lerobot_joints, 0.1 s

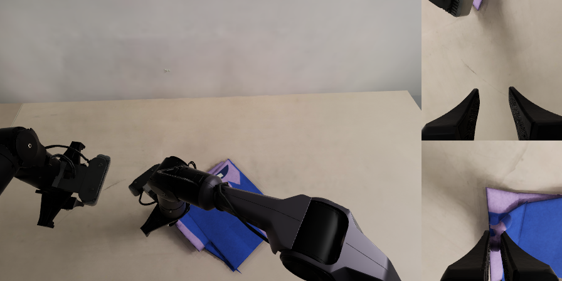R joints 50 133 -110 -1 65 14, 273 107 50, 7 8 -99, 67 -74 -1, 11. L joints -2 81 -61 -4 64 105, 285 289 173, 18 -6 -98, -96 21 -19, 38. Camera 9 28 704, 60 -3 -80, -5 -100 0
{"right_j1.pos": 49.6, "right_j2.pos": 132.7, "right_j3.pos": -109.8, "right_j4.pos": -1.2, "right_j5.pos": 64.8, "right_j6.pos": 14.4, "right_grip.pos": 11, "left_j1.pos": -1.7, "left_j2.pos": 80.6, "left_j3.pos": -61.2, "left_j4.pos": -4.1, "left_j5.pos": 64.3, "left_j6.pos": 105.1, "left_grip.pos": 38}

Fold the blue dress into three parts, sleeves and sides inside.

{"right_j1.pos": 49.8, "right_j2.pos": 135.0, "right_j3.pos": -111.0, "right_j4.pos": -0.6, "right_j5.pos": 65.7, "right_j6.pos": 13.9, "right_grip.pos": 0, "left_j1.pos": -1.7, "left_j2.pos": 80.6, "left_j3.pos": -61.2, "left_j4.pos": -4.1, "left_j5.pos": 64.3, "left_j6.pos": 105.1, "left_grip.pos": 38}
